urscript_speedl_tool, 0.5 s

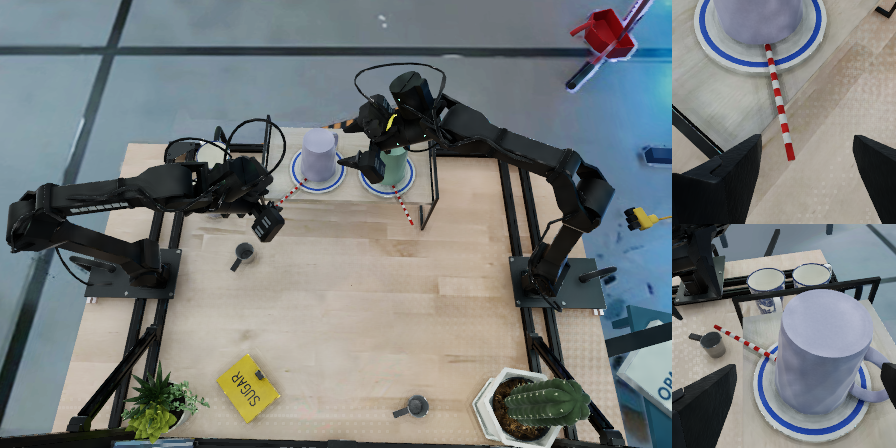R 23 749 506, -84 53 11, 16 5 99, 79. L -136 808 407, 52 77 36, 61 -4 -79, 49. Camera 1026, 0 92 40, 100 0 0

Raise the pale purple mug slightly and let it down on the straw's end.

speedl(in_tool([-0.114, -0.156, -0.194, 0.02, -0.04, -0.08]), a=5) # right
rq_move(0) # right
speedl(in_tool([-0.066, 0.081, -0.174, -0.69, 0.48, 0.76]), a=5) # left
rq_move(1) # left
